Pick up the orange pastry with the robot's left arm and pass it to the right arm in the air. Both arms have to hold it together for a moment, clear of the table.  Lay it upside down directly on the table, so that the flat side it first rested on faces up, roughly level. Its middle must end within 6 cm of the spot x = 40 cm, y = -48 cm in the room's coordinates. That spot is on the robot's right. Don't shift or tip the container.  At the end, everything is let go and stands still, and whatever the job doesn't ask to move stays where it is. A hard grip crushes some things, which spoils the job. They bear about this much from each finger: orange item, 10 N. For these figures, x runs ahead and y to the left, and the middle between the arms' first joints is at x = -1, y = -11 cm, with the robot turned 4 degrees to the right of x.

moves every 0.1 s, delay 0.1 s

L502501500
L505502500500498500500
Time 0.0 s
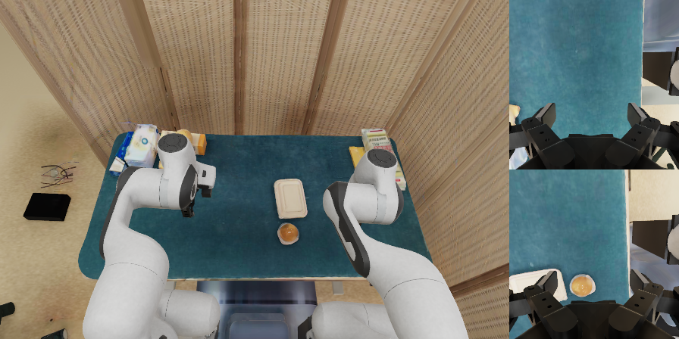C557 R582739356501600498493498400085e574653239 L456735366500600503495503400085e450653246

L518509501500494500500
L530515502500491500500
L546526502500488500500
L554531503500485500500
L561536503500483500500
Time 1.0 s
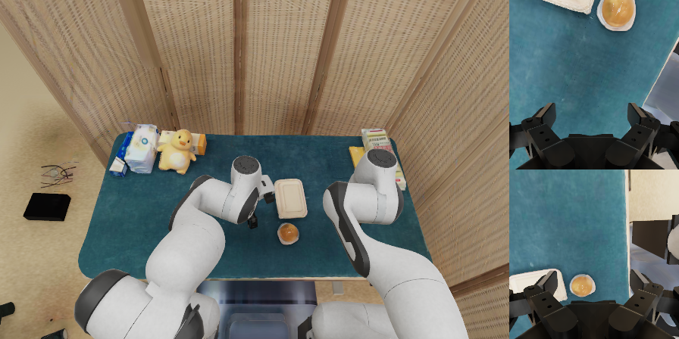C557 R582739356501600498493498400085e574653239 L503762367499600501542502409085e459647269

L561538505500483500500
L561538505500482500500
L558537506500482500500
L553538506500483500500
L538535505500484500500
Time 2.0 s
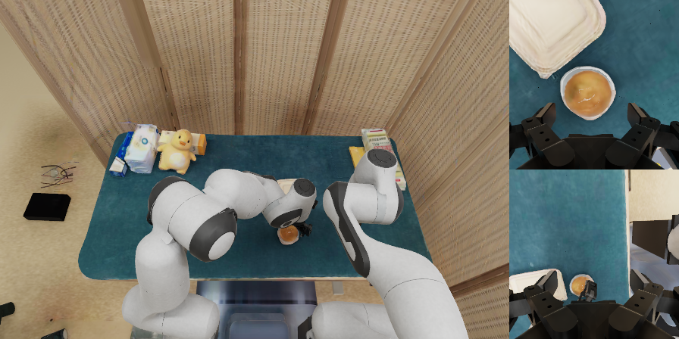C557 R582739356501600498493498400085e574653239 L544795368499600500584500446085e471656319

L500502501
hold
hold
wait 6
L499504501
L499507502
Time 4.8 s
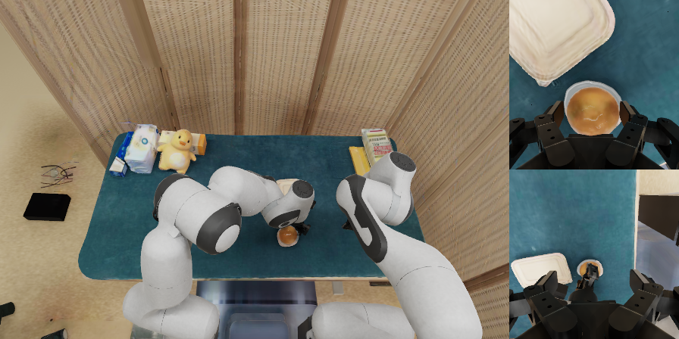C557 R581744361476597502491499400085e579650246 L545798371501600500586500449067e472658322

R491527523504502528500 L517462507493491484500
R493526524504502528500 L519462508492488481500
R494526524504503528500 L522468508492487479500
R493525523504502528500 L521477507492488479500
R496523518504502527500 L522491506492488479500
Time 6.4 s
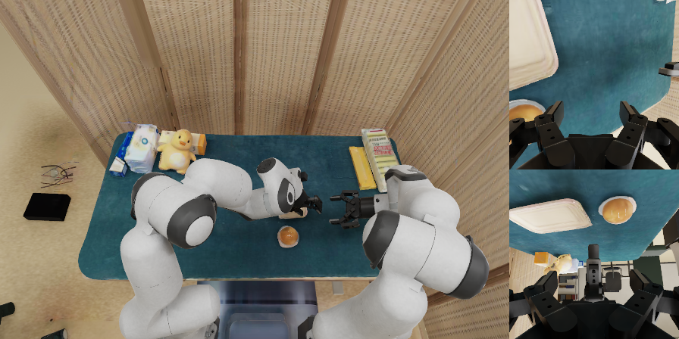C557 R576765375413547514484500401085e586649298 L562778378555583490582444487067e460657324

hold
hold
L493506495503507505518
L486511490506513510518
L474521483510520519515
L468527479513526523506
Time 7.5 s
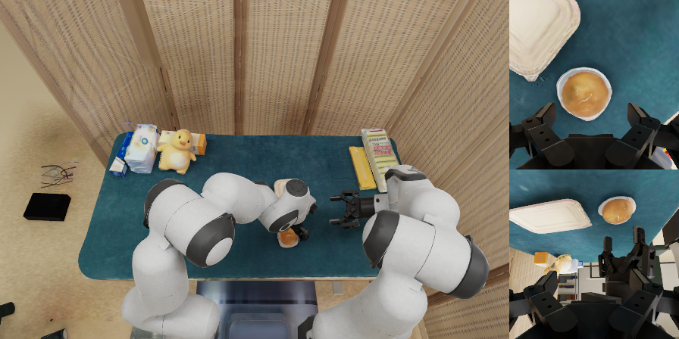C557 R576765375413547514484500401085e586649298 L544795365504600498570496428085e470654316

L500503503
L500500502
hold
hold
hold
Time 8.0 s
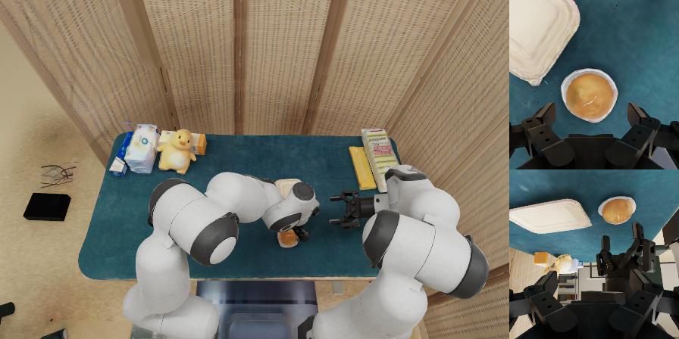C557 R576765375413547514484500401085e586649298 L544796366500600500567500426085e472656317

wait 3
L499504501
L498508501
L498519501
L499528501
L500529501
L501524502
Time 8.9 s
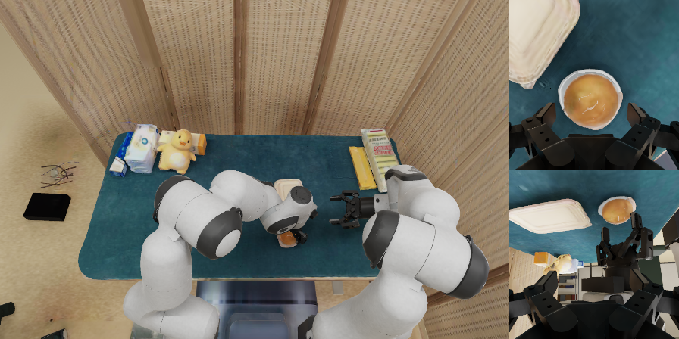C557 R576765375413547514484500401085e586649298 L543804366500600500567500426085e474658321

L501511502
L501504501
L500500501500500500481
L499501501500499500481
L499501500499500500484
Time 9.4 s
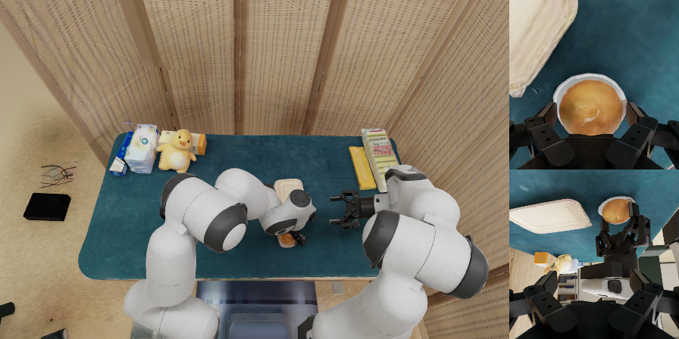C557 R576765375413547514484500401085e586649298 L543808366500600500568500426077e476661325

L500501499499500500494
hold
hold
hold
hold
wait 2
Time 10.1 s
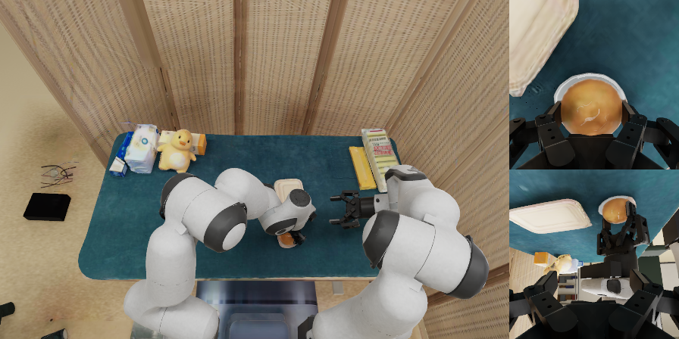C557 R576765375413547514484500401085e586649298 L543808366500600500568500427066e476661325

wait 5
L500495501
L500491501
L501476501
L502464502
L508457505498494495500
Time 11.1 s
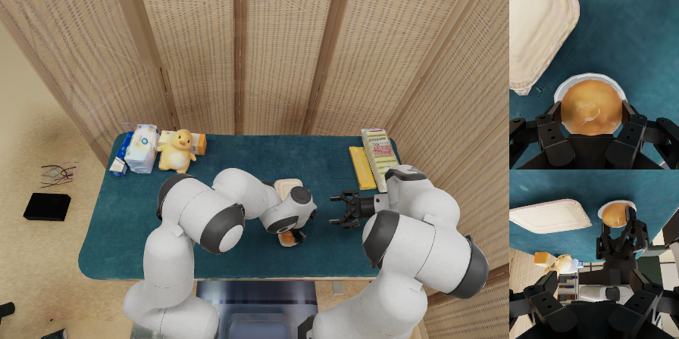C557 R576765375413547514484500401085e586649298 L544803367500600499568499426066e474659323

L514458509495489491500
L518462512492483485500
L520461513490479482500
L521468511489479480500
L521476511490479481500
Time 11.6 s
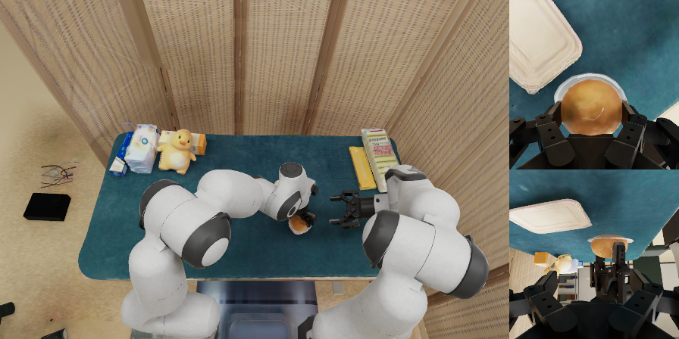C557 R576765375413547514484500401085e586649298 L553782373524597491583474450066e468654315

L521490512490479481500
L521497512491479481500
L514501509494486487500
L508499506497492493500
L504496501499497498500
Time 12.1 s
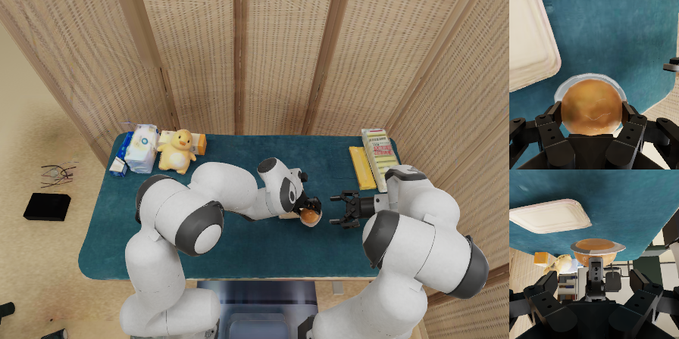C557 R576765375413547514484500401085e586649298 L561778378554584489582445485066e464655320

hold
L498501500
L498500501
hold
hold
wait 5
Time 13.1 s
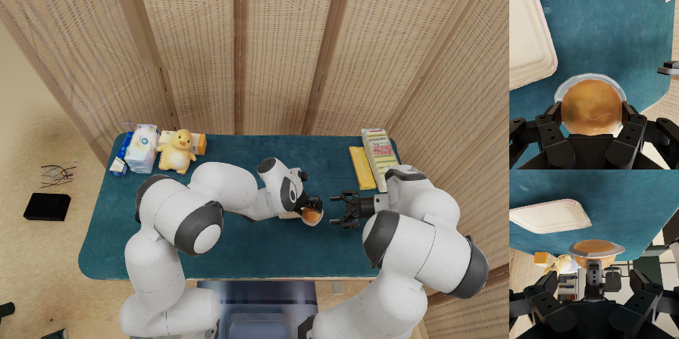C557 R576765375413547514484500401085e586649298 L562778378555583490582444486066e464655320

hold
R497501500
R494503501
R484509502500501499500
R476514504
R469517504
R469517506
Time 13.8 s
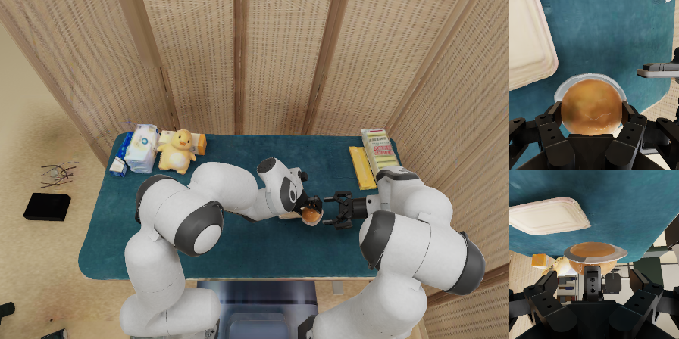C557 R569769376413548514484499401085e584649299 L562778378555583490582444486066e464655320

R476515506
R481512505
R491505503
R497502501
R500500500500501499481
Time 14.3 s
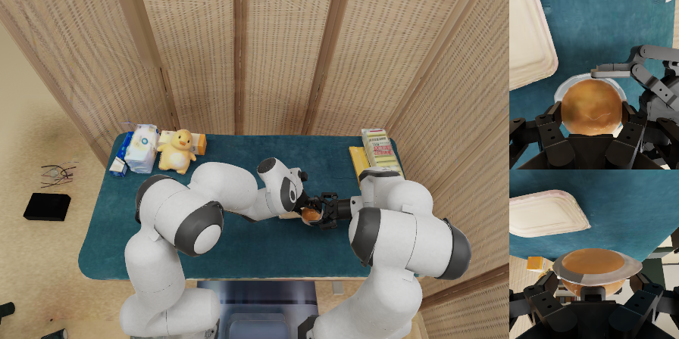C557 R559775378413548514484499401085e581650304 L562778378555583490582444486066e464655320

R500500500500501500481
R500499500500501500485
R499500500500501500495
hold
hold
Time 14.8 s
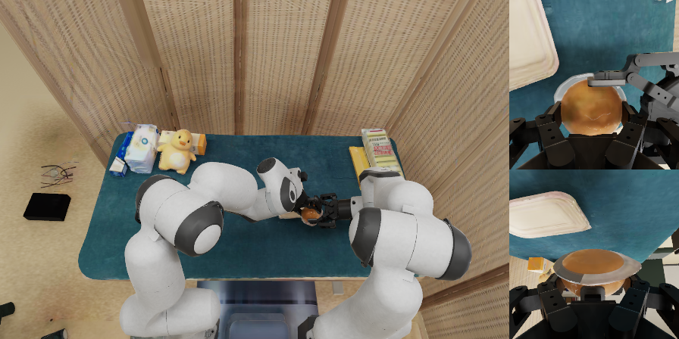C557 R559775378414548515483499401065e581650303 L562778378555583490582444486066e464655320

hold
hold
hold
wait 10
L500500500500500500512
L500500500500500500512
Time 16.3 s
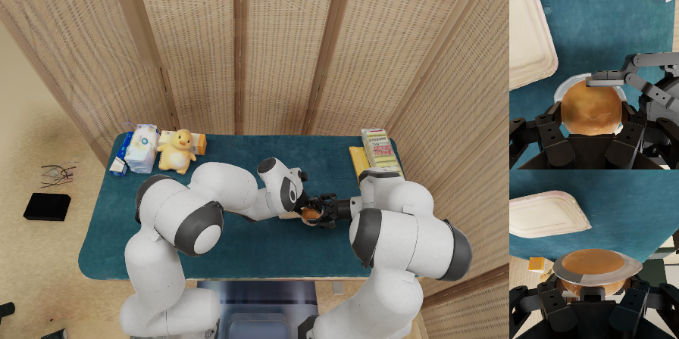C557 R559775378414548515482499402065e581650303 L562777378555583490582444486069e464655320

L499499500500499500509
L497499501
L488485502
L479471502
R501499500499501501500 L471459503
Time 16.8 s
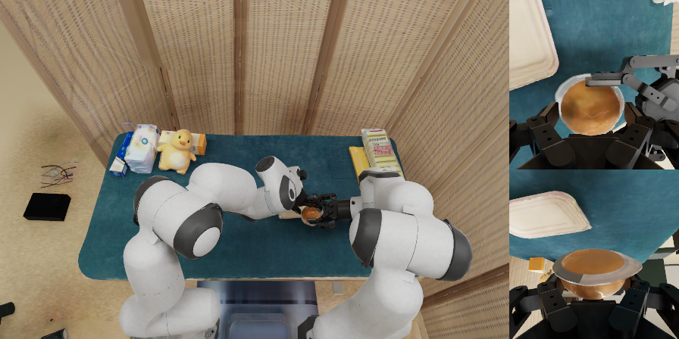C557 R559775378414548515482499402065e581650303 L560774379555583491582444487078e464654316

R502499500497503501500 L471459502
R507499501488512503500 L474464502500501500507
R511500501480520504500 L475467503500501500507
R519500500473527508500 L485481502
R523499501468533511500 L494493500
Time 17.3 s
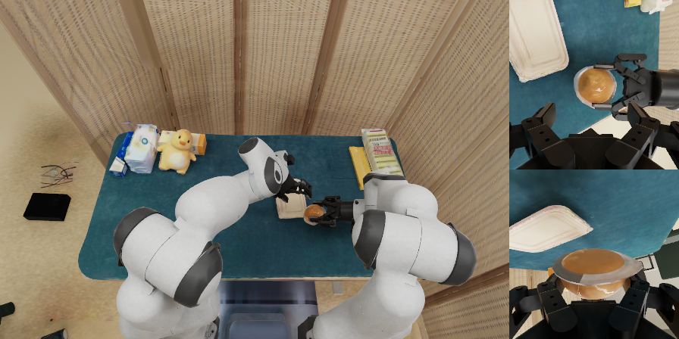C557 R563775379415548524462476411065e582649301 L547754381555583490582444486085e465647295

R527499502467535515500 L501502499
R526499502467535517500 L499502501
R527500502468534520500
R529501502469534521500
R528504502470533524500
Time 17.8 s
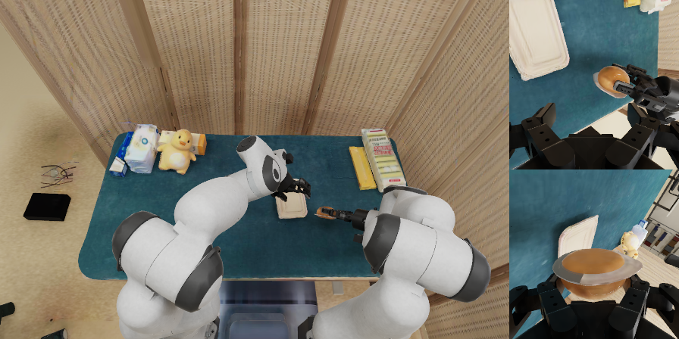C557 R579775380426544550444418489065e586649297 L546753381555583490582444486085e465646293

R527509502471533526500
R527516502473532529500
R528519503474531530500
R529520503476530532500
R529519504478530534500
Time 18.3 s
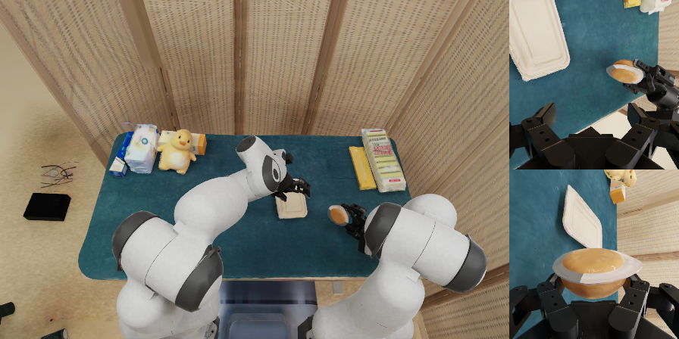C557 R593782381439539569501413550065e588651304 L546754381555583490582444486085e465646293

R526519504480530537500
R523521503481529537500
R516520504484527538500
R512519504485526539500
R506518502489521534500
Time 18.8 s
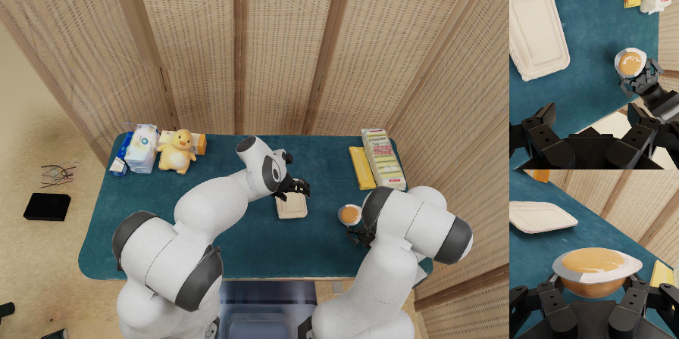C557 R605792381457530585578465552065e592659318 L546754381555583490582444486085e465646293

R503515502493517527500
R500508502497510517500
R500506500498505508500
hold
hold
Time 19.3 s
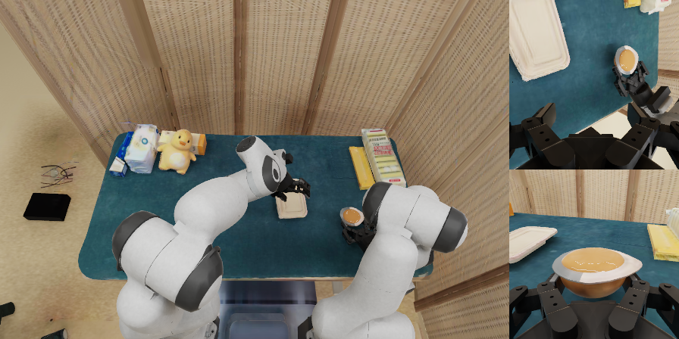C557 R606798381467526591594500534065e596665325 L546754381555583490582444486085e465646293

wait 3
R499502501
R499504501500499499500
R498511502
R499518502
R499521501
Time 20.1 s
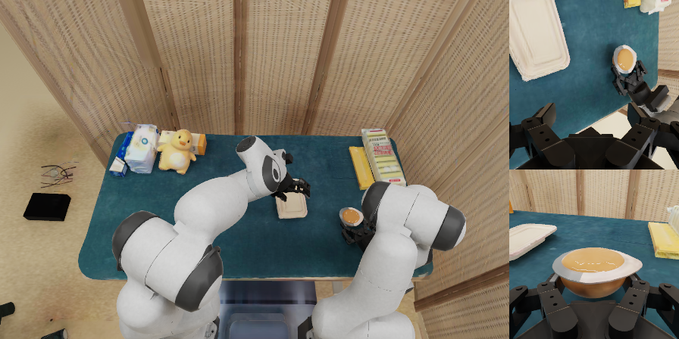C557 R606801382466526590594500535065e596667327 L546754381555583490582444486085e465646293

R500520500
R501513500
R501507501
R500502501
hold
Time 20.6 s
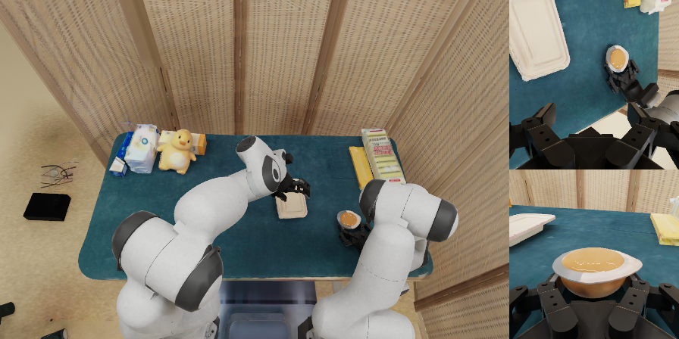C557 R606808382466526590594500535065e598674333 L546754381555583490582444486085e465646293

hold
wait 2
R500500499501499500519
R501500499501499500519
R501500499500500500515
R500500499499500500506
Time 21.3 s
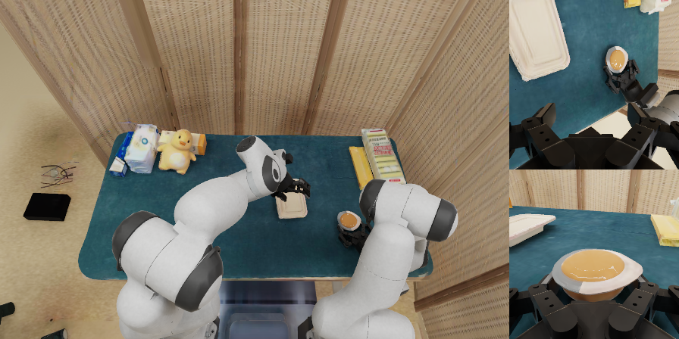C557 R606808382466525591594499535081e599675334 L546754381555583490582444486085e465646293

R501499495
R503499491
R507498480
R510497473
R511487469
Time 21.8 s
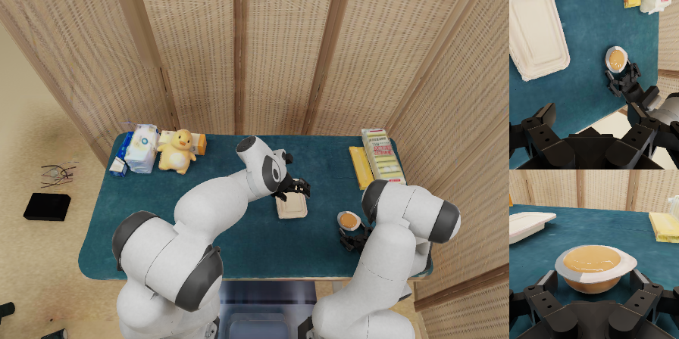C557 R608808377466526590594500535084e600673332 L546754381555583490582444486085e465646293

R510477470
R506468479
R504468485
R501477493
R499484497
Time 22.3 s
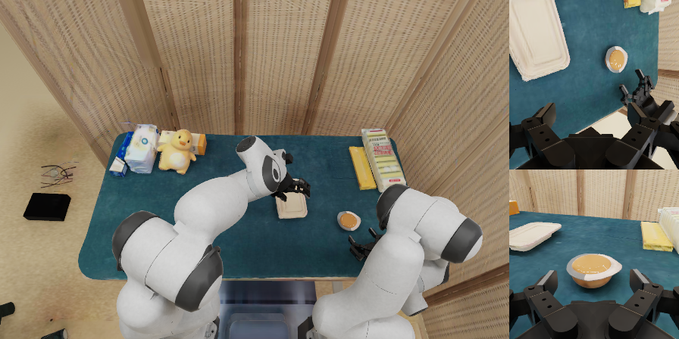C557 R612796366467526591594499535084e602664321 L546754381555583490582444486085e465646293

R498493499
R498498499
hold
hold
hold
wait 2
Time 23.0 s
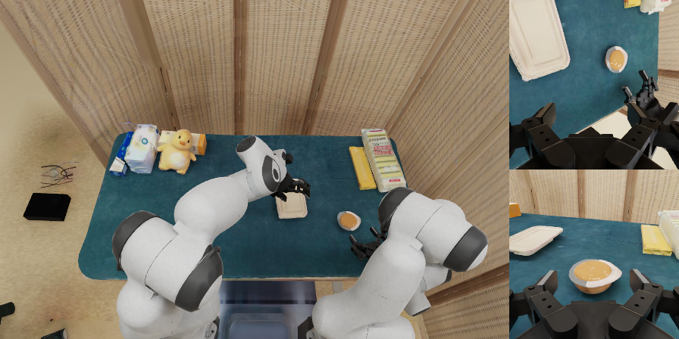C557 R612793366466526590594500535084e601660316 L546754381555583490582444486085e465646293

hold
hold
hold
hold
hold
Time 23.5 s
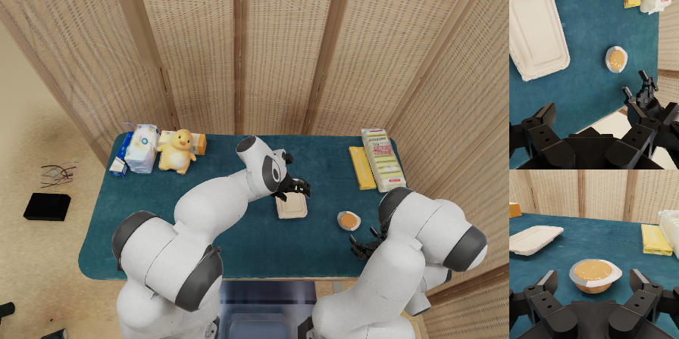C557 R612793366466526590594500535084e600660316 L546754381555583490582444486085e465646293

hold
hold
hold
hold
hold
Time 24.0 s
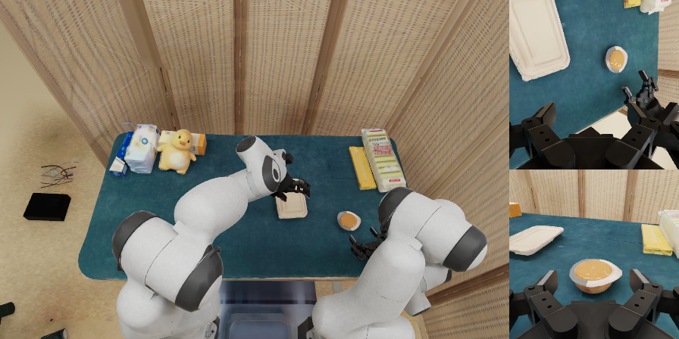C557 R612793366466526590594500535084e600660316 L546754381555583490582444486085e465646293

hold
hold
hold
hold
hold
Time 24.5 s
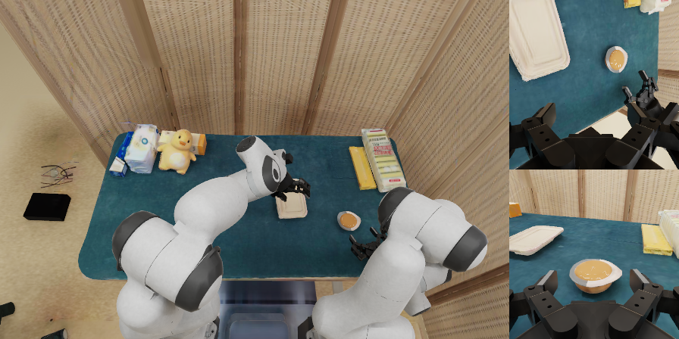C557 R612793366466526590594500535084e600660316 L546754381555583490582444486085e465646293

done
